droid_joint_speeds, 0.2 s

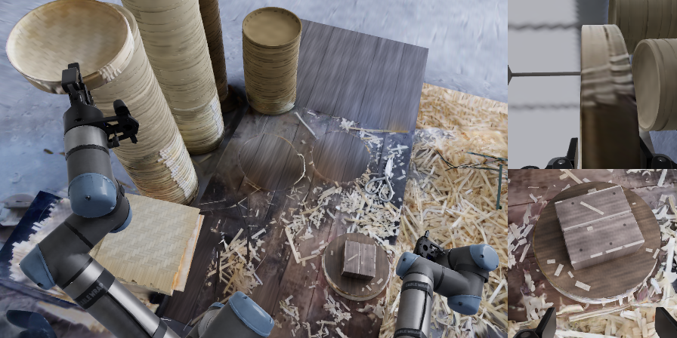R joints -96 -100 -103 -66 115 -88, 537 -325 189, 6 42 -91, 99 -15 -1, 88. L joints -17 -74 -71 -35 55 89, 403 571 900, 79 61 0, 0 0 -100, 53. Camera -38 14 1502, 50 18 -85, 35 -94 0

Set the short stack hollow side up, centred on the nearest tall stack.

[0.00, 0.00, 0.00, 0.00, 0.00, 0.00, 0.00, -0.03, -0.03, 0.00, 0.03, 0.03, 0.00, 0.85]
